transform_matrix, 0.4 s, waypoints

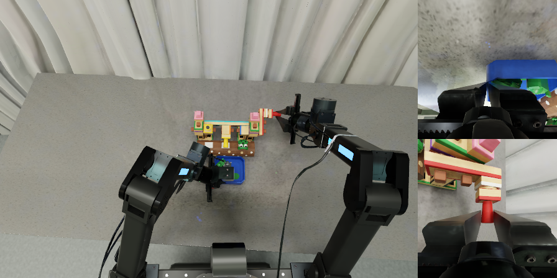R 520 -207 156, 64 48 -61, 70 -4 71, 17. L 313 -6 24, -2 -62 -78, 100 -5 1, 3. Camera 55 30 936, 43 1 -90, -1 -100 -2
right matrix: -0.314 0.704 0.637 0.520 0.878 -0.039 0.476 -0.207 0.360 0.709 -0.606 0.156; gripper: 0.017
left matrix: 0.051 0.998 -0.023 0.313 0.783 -0.055 -0.620 -0.006 -0.620 0.014 -0.784 0.024; gripper: 0.003

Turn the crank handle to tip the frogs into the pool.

right matrix: -0.316 0.711 0.628 0.521 0.878 -0.033 0.478 -0.207 0.360 0.702 -0.614 0.144; gripper: 0.000
left matrix: 0.052 0.998 -0.038 0.310 0.760 -0.064 -0.647 -0.033 -0.648 0.004 -0.761 0.028; gripper: 0.000
